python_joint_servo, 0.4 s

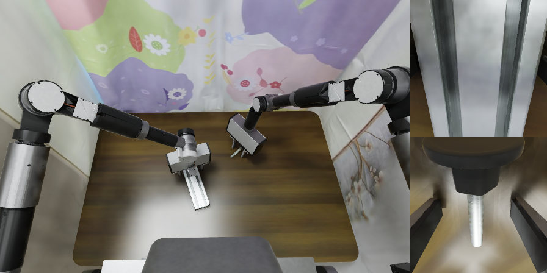R joints 13 97 102 69 -5 38 65, 502 -139 18, -9 11 -99, -78 -63 0, 46. L joints -23 99 45 -96 -117 44 79, 415 61 19, -1 1 -100, -30 95 1, 82. Camera 85 6 904, 48 -1 -88, -1 -100 0
right.servo_j([0.226, 1.697, 1.777, 1.206, -0.081, 0.660, 1.131])
right.gripper.move(0.046)
left.servo_j([-0.400, 1.727, 0.783, -1.678, -2.044, 0.761, 1.380])
left.gripper.move(0.082)

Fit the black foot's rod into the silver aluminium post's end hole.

right.gripper.move(0.038)
left.servo_j([-0.394, 1.721, 0.778, -1.678, -2.037, 0.764, 1.376])
left.gripper.move(0.076)
